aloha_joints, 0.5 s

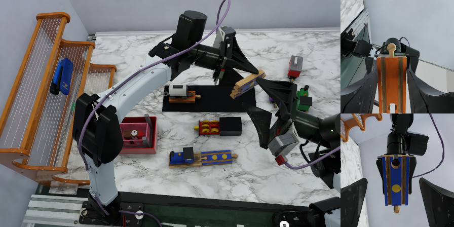R joints 18 50 22 48 -53 -63, 245 -100 302, 29 94 20, 15 -26 96, 84. L joints -34 110 100 -18 61 -76, 301 -96 299, -14 -96 -23, 17 -25 95, 44. Camera -128 5 865, 49 14 -86, 8 -99 -12
[-0.600, 1.928, 1.739, -0.310, 1.071, -1.319, 0.51, 0.322, 0.870, 0.382, 0.836, -0.922, -1.104, 0.99]

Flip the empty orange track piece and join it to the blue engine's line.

[-0.597, 1.923, 1.745, -0.317, 1.062, -1.310, 0.00, 0.382, 0.961, 0.432, 0.882, -0.844, -1.133, 1.00]
